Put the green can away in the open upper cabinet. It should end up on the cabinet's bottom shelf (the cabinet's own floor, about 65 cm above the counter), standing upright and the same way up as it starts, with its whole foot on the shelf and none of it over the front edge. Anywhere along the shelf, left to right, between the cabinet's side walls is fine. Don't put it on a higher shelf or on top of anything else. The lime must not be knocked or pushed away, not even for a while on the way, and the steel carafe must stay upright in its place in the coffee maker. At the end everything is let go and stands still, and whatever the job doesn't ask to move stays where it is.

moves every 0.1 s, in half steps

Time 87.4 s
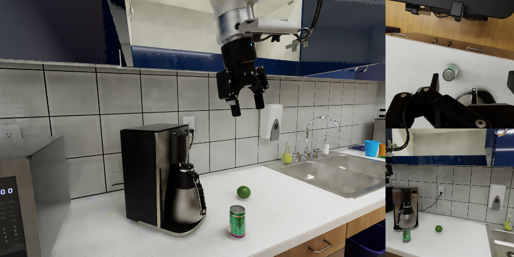C507 R536509364520598500419516443087e613432284

R501524514503500505500
R504550527508500509500
R507574539511500515500
R511586546513498516500
R516584547513498516500
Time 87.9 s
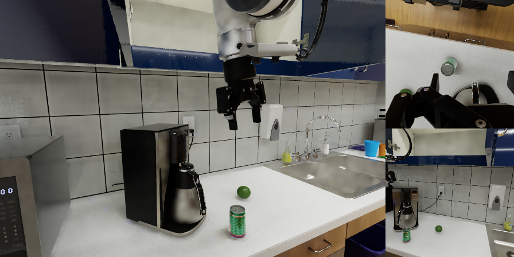C507 R535518368515599503418514444087e613432284

R517582545513496516500
R517580548514496517500
R516578547514496517500
R517580545514494517500
R516584544514494517500
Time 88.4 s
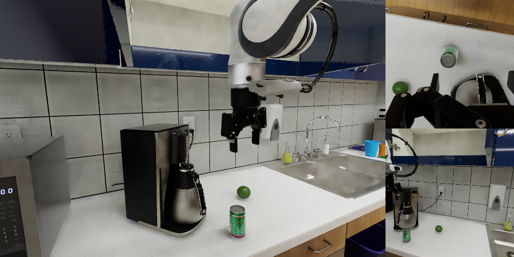C507 R537533376504599511417509444087e613432285

R514584543513494516500
R511586543513494516500
R510588545513494516500
R510588542511494515500
R510590542511492515500
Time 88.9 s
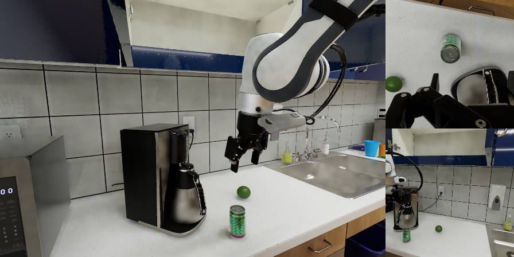C507 R538551384492598520418505443087e609430292

R508592540511492515500
R507588539510492513500
R508592538510492513500
R505594538510494513500
R505580532508494512500
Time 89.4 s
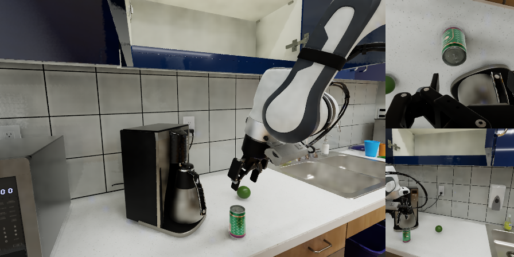C507 R539567389482595526420500441087e601428308

R504576529508496509500
R501568524508498506500
R498560522509500505500
R497552516509500505500
R496544515507498504500
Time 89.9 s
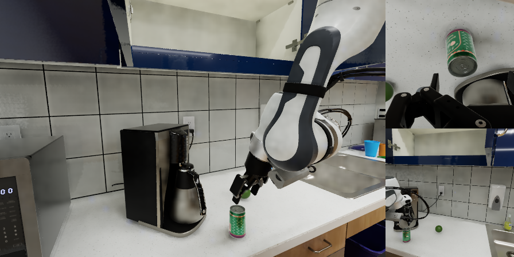C507 R540578392477593530419499441087e591431325

R494536513506498502500
R494528513506498502500
R494518516
R493516518
R495516519
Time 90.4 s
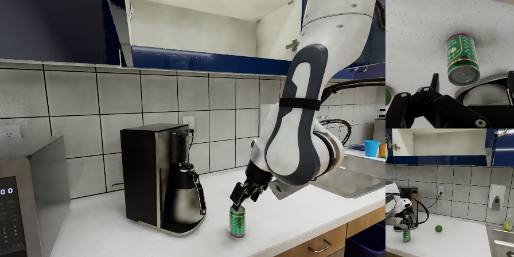C507 R540583393476592531419499441087e587434332

R495518519
R496514517
R497510516
R497504516
R499500517
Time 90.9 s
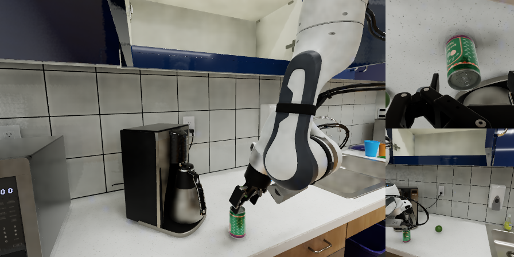C507 R540585393476592531419499441087e585435335

R500498516
R500498516
R500498513
R501500508
R501500506
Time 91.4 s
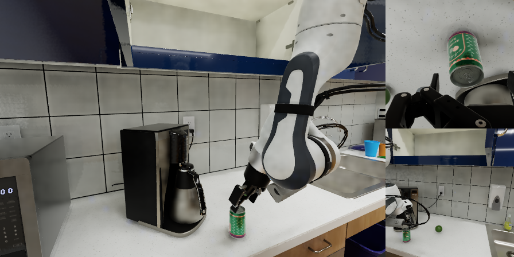C507 R539585395476592532420500440087e584436336

hold
hold
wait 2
R499518504502502501500
R497538513
R494554516
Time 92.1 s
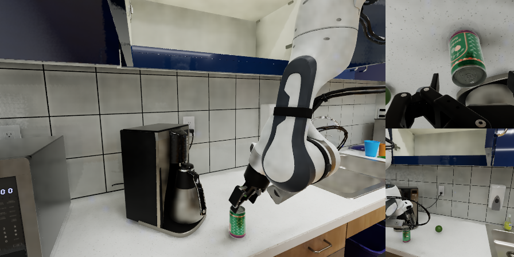C507 R540587396476591534419500441087e583437338

R492562519
R489550517
R489542517
R487534515
R490528512
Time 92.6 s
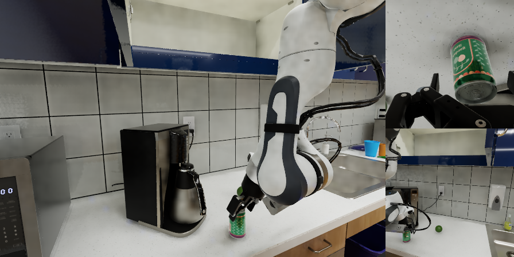C507 R539594398476591533419500441087e578443347

R491524511
R491522508
R491520508
R492514506
R493514505
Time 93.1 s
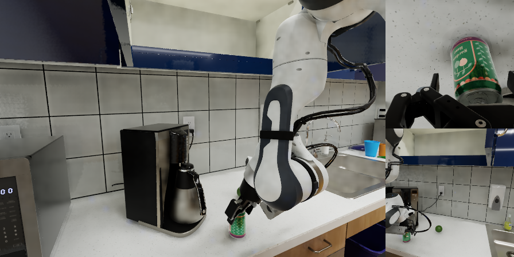C507 R537599400476591533419500441087e575447351

R493514505
R495510503
R495508503
R496504502
hold
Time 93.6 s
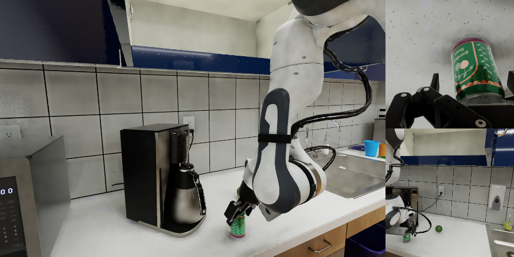C507 R537600400476591533419500441087e574448353

hold
hold
hold
R498498499500500500460
R498498499500500500460
R498498499500500500460
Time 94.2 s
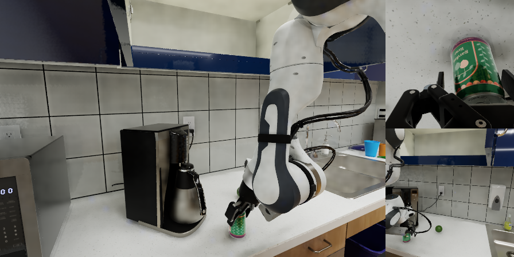C507 R537600401476591533419500441070e574449353

R498498499500500500460
R498498499500500500460
R498498499500502500460
R498498499500502500460
R498498499500502500460
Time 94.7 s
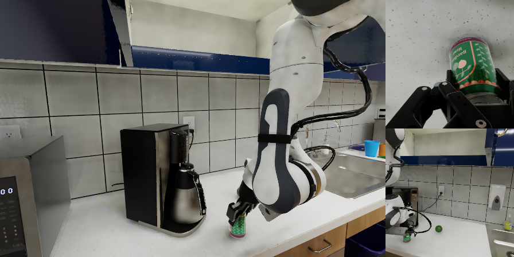C507 R537600401476591533419500441055e574449353

R498472499500502500460
R500448500
R502404501
R506364499
R510334500
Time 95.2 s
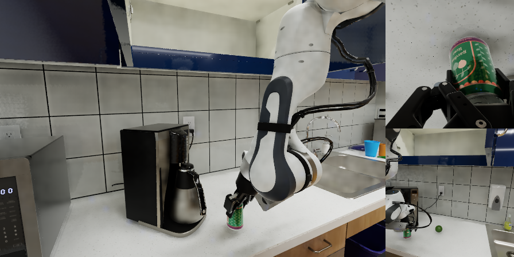C507 R535591403476591534419500441055e578443345

R514316499
R519358490
R519360492500504500490
R521364497
R521354512498506499490
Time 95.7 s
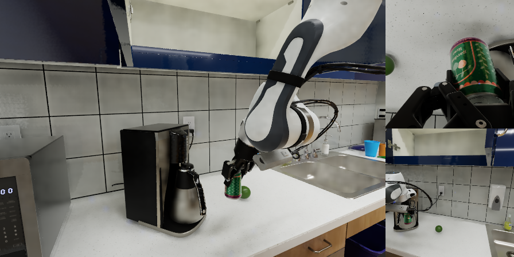C507 R534568405475591534419499442055e592430323

R522340526500508497490
R518332535501508498490
R512330539501508498490
R511334540501508498490
R511338540500508497490
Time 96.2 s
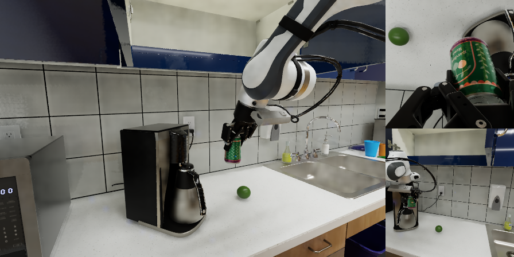C507 R535538413476590535417499444055e604428301

R511342540500508497490
R511344540498510499490
R511344540498510499490
R511344540498508499490
R511342540500508497490
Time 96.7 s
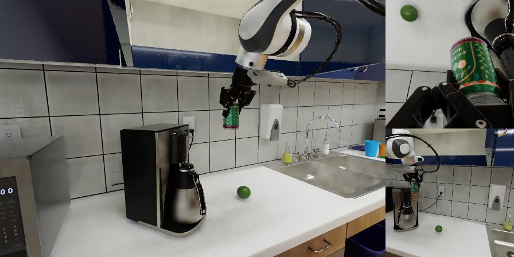C507 R535509420476590537415499447055e607429294

R509342539498508496490
R508342538498508496490
R506342536498508496490
R506342536497508497490
R506344536497508497490
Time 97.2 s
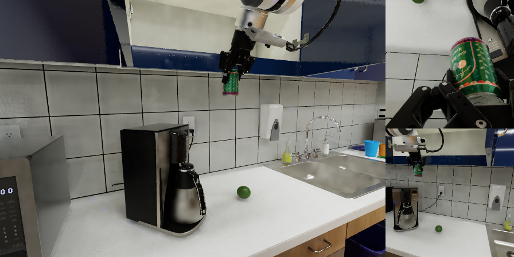C507 R535483425477589538414500449055e607430293

R502346538497508497490
R501348540497506497490
R494350545495506496490
R492352550495506496490
R484364557495506496490
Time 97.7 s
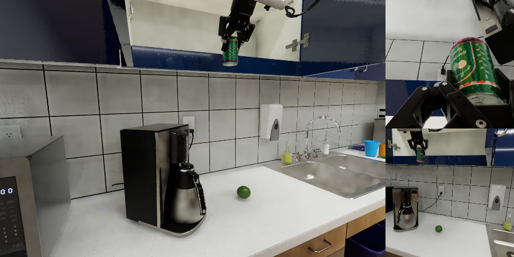C507 R536455429477589539413500450055e605429299

R479376563495506496490
R476398563494504498490
R475412562496504499490
R475432555
R477444546
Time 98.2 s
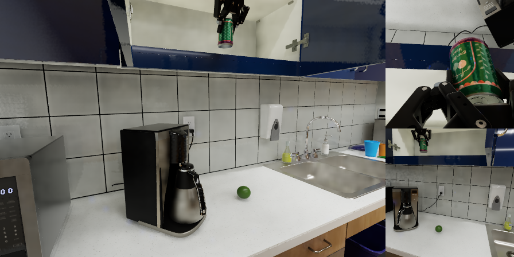C507 R533436438478590539413500451055e599429315

R485462531
R489474520
R494484511
R498488506
R497490503
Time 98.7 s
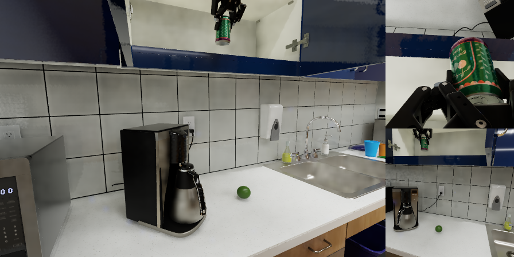C507 R531433441478590538413500451055e596430322

R499492502
R499494502
R500496503
R502498504
hold
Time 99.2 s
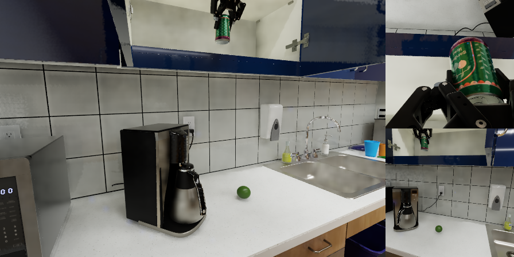C507 R531432441479590538412500452055e596430324

hold
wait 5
R489504520
R478508539
R467512559
R459514572
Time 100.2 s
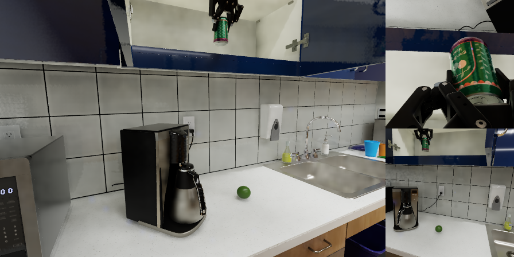C507 R529433446479590538412500452055e594431328

R457512574
R457508571
R458504564
R460502555
R467498540
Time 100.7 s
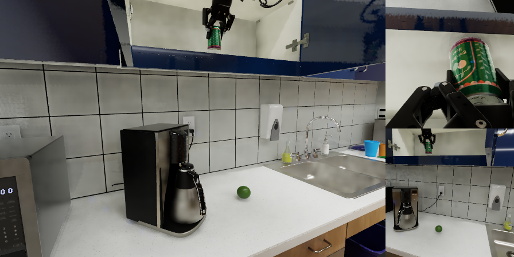C507 R524436457480591537412500453055e588437341

R470500533
R474502525
R475504521
R476506517
R479510513
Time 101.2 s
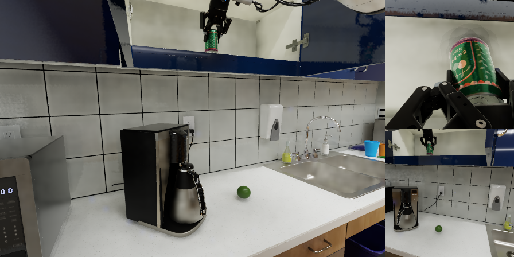C507 R522437462479590537412499453055e585441347

R480510512
R482510509
R482510506
R483506504
R483502504
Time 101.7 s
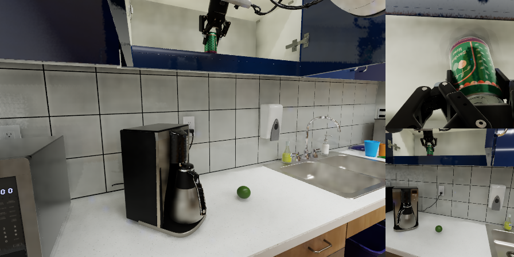C507 R521439463480591537412499453055e585442349

R485502503
R485500503
R485500503
R485500503
R485500503
R490502502
R497502503
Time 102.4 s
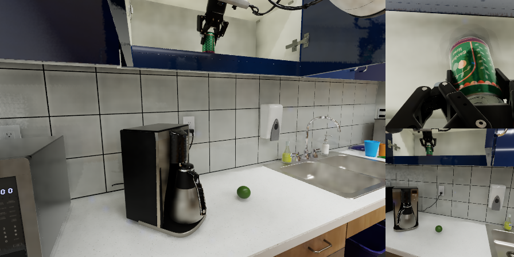C507 R519439463479590537412499452055e584442349

R503502503
R504502501
R506502499
R504502498
R503502497
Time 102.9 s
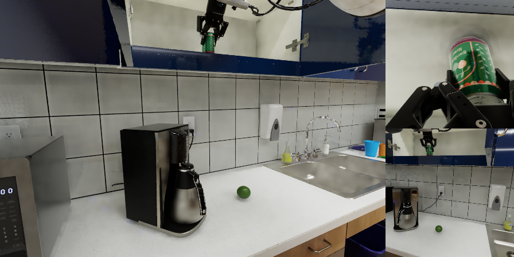C507 R519439463479590538412499452055e584442349

R501502496
R501502496
R501502496
R501502496
R501502496498500499532
R503502497498500499532
R503500497498500499532
R503500497498500499525
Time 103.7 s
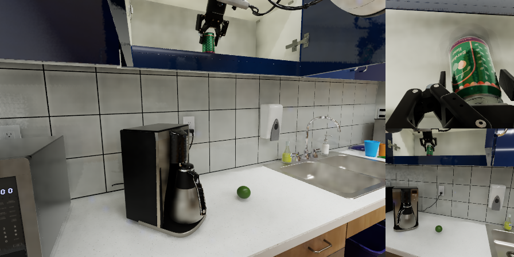C507 R519439463479590538412500452070e584442348

R503500497498500499516
R503500497498500499508
R510486482
R518470468
R527448452
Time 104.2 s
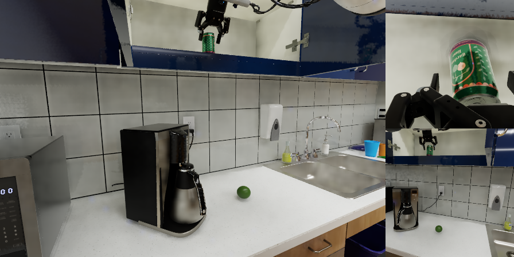C507 R520437461480590538412500452087e585441347

R535434438
R535432436
R532436439
R526448449
R520456460
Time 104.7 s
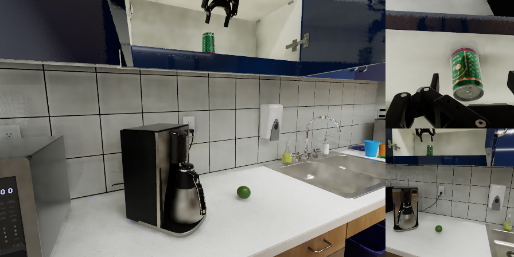C507 R527425449481590539412502453087e587437341

R516468472
R509474479
R503484490
R500490497
R496496502
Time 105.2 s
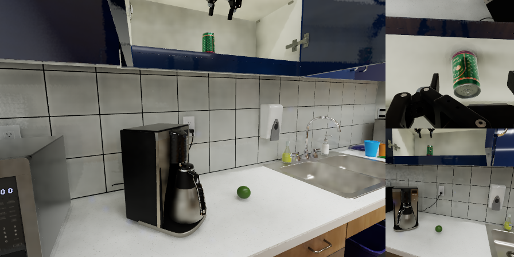C507 R529421445481590539412502453087e588436339

R495498503
R495498503
R495498503
R495498503
R493498505
R495500506
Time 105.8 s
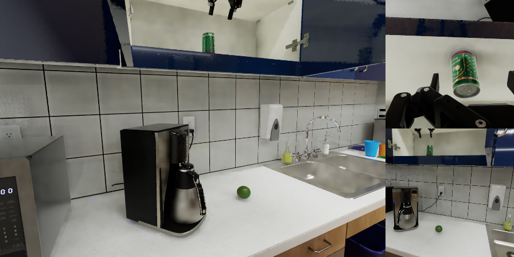C507 R529421445480590538412500453087e588436340

R495500506
R496500505
R497500500
hold
hold
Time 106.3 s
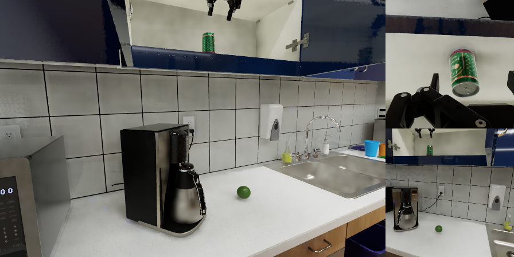C507 R528421446479590537412500452087e587437341

hold
hold
hold
hold
hold
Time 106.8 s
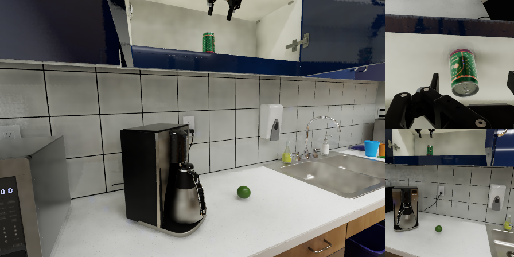C507 R528421446479590538412500452087e587437341

hold
hold
hold
hold
hold
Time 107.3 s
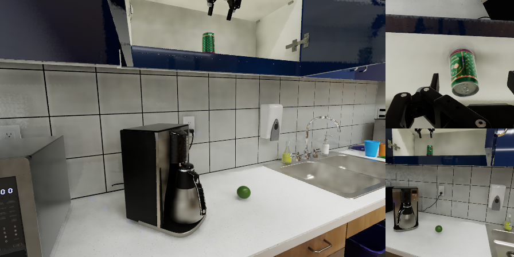C507 R528421446479590538412500452087e587437341

hold
hold
hold
hold
hold
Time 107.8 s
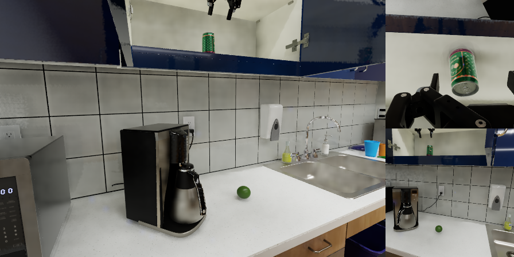C507 R528421446479590538412500452087e588437341

done
